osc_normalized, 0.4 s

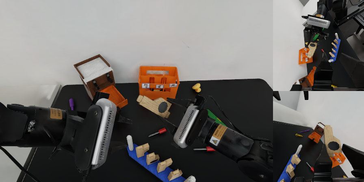R 256 -33 278, 67 71 -20, 69 -51 51, 48. L 164 77 334, 24 -69 -68, -80 26 -54, 43. Camera 27 36 628, 65 3 -76, -1 -100 -4

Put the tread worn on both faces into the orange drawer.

[0.195, 0.108, 0.013, -0.044, 0.066, -0.119, 0.15, -0.039, 0.048, -0.002, -0.011, -0.011, 0.050, 0.12]
